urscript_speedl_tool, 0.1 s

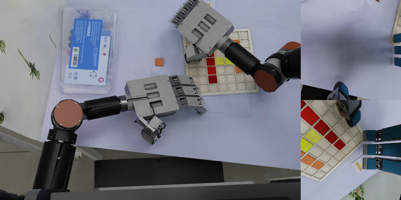R 124 865 446, 24 95 20, 22 15 -97, 18, tips -100 -69 134, -90 -98 127, -65 -114 123, -39 -129 119. L 33 874 187, -14 98 -12, 66 19 73, 142, tips -105 37 147, -155 202 129, -125 219 128, -94 233 127. Camera 907, 0 96 28, 100 0 0

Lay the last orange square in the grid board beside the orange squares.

speedl(in_tool([-0.355, 0.012, -0.053, 0.03, -0.08, -0.10]), a=5) # right
rq_move(217) # right
set_thumb([0.000, 0.000, 0.000]) # right
set_index([0.000, 0.000, 0.000]) # right
set_middle([0.000, 0.000, 0.000]) # right
set_ring([0.000, 0.000, 0.000]) # right
speedl(in_tool([0.000, 0.000, 0.000, 0.00, 0.00, 0.00]), a=5) # left
rq_move(6) # left
set_thumb([0.000, 0.000, 0.000]) # left
set_index([0.000, 0.000, 0.000]) # left
set_middle([0.000, 0.000, 0.000]) # left
set_ring([0.000, 0.000, 0.000]) # left
